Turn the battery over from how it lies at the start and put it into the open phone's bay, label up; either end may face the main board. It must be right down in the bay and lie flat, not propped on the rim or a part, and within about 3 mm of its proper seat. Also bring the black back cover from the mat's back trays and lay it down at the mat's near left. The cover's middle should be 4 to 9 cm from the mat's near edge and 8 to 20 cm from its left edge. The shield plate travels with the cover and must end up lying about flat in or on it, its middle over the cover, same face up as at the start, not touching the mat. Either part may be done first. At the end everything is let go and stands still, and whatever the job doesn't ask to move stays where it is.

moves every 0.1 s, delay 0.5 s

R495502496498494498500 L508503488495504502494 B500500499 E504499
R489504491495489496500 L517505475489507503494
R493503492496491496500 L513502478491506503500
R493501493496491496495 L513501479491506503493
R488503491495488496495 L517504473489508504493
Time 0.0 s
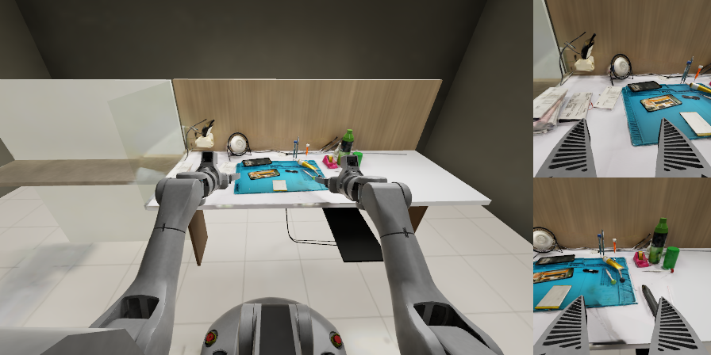C531 R568616438501544590600500499119e556593282 L457612440504542591600498497118e441593283 E500530

R493501493496491497500 L513500480492506503500
R495501493496491496500 L511502480494506502494
R494501496498493498500 L510501486494504502494
R497501495497492497500 L506505480489504504500e437455523
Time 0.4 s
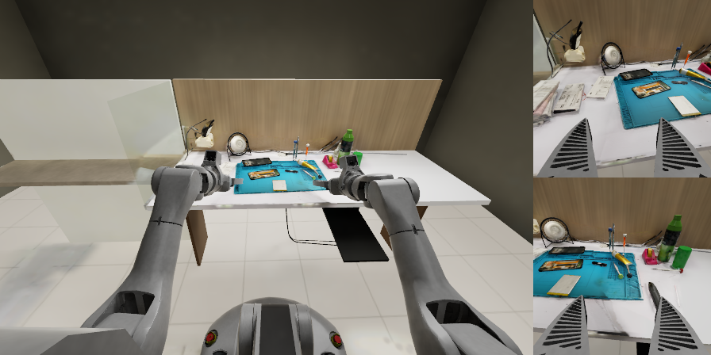C531 R564617436492549587599496511118e562593282 L462615432509553584599501489111e439591285 E500530

R493502495497492498500 L499502483489503505500e442452525
R495501494496491496494 L501504472486505507493e444442529
R491504491495488496494 L503505463483507508493e450436532
R497501494496492497500 L499504466485506508500e462444527
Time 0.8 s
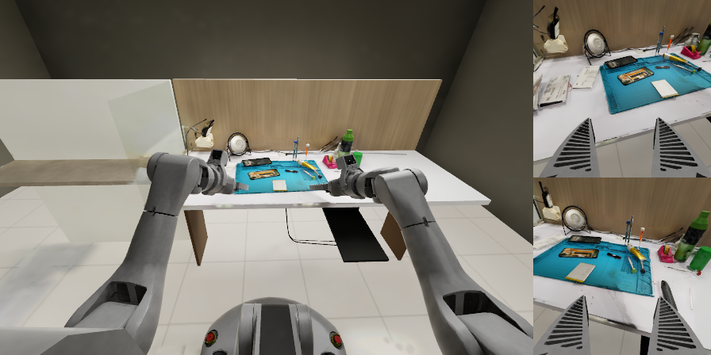C531 R560619432483555582596493526114e571592284 L470616423516561577598502478102e434587288 E500530

R498501496497493496500 L499504464484506508494e471447527
R492503493496490496500 L502503464485506507493e482452526
R495501494496490496500 L504500469487505506500e485451523
R496499496497491497495 L507498476491504505494e483443521
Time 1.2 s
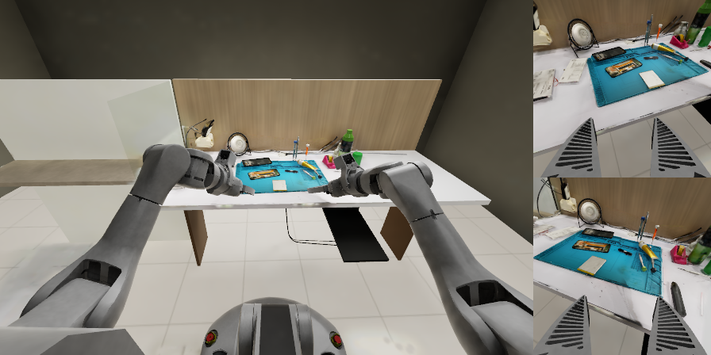C531 R556620429474560576592491539110e578590287 L477617418520568570596501472095e422578294 E500530

R494499495497490497495 L507495483494503504494
R493500495496490496500 L509491485495502503500
R498497499498494498500 L506491493498501502500e496461511
R498496499499494498500 L507489495500500502500
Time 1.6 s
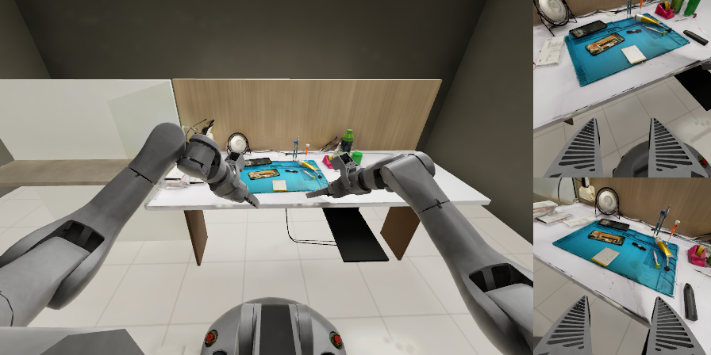C531 R553622426468565568585489551108e585586290 L484621403521582553592501461087e413562303 E500530

R493500494497491497500 L517496483497502501500
R493499495496490497500 L521496479496503501500
R499496500498495498500 L512495489e505472509
R499496500499495498495 L514493491500500501494e505474507
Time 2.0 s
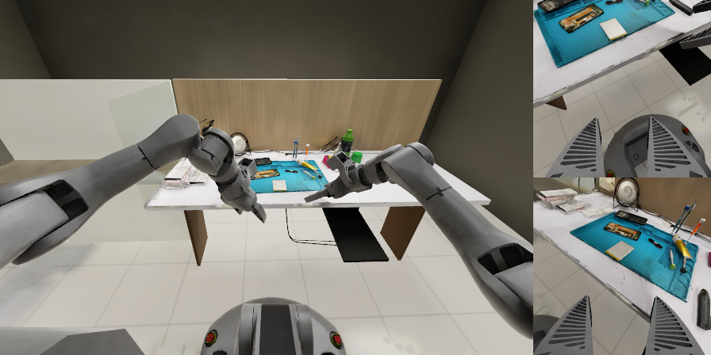C531 R550623423462571560577488563103e590581294 L489624391520589541589501455081e410543310 E500530

R494501495497491497495 L520495484499500500494
R494500496497490496500 L525497479499501500500
R499496501499495497500 L516498487e509476507
R498497500499495497500 L517495489e511476507
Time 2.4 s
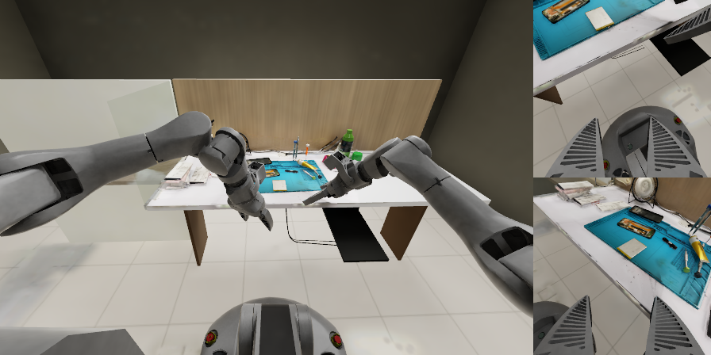C531 R547624421458575552569489572103e593577298 L495625383519592535588500453081e412533314 E500530

R495501495497491497500 L524495484501499500500
R495499496497490497500 L528497477
R499496501499494497500 L518497487
R497497500499494497495 L518496488501499499500e516480506
